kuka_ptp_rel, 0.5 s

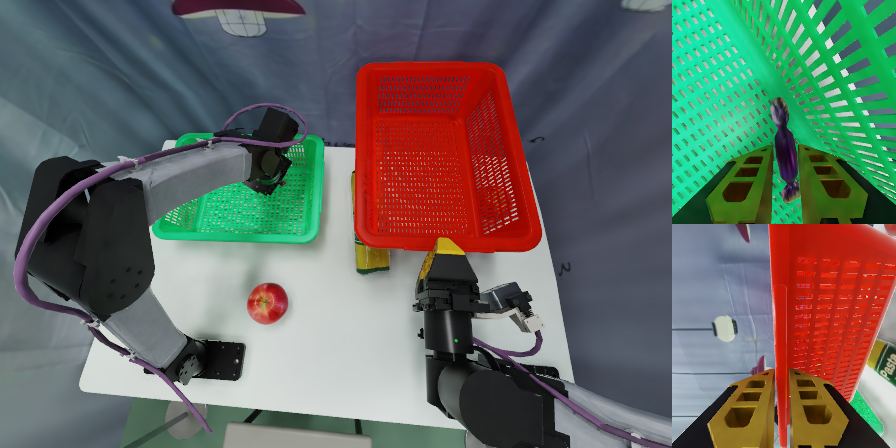R joints 80 59 22 37 81 90, 198 -124 245, 100 -1 0, 0 0 -100, 8. L joints -21 117 76 -34 -23 -78, 421 217 27, 38 27 -89, 83 -52 20, 18. Camera 93 6 612, 34 5 -94, 7 -100 -3

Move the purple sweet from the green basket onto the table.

R: GRIP(0.0)
L: PTP_REL {A1 -1.35, A2 -10.44, A3 3.79, A4 -14.64, A5 -0.24, A6 -1.80}
L: GRIP(12.3)
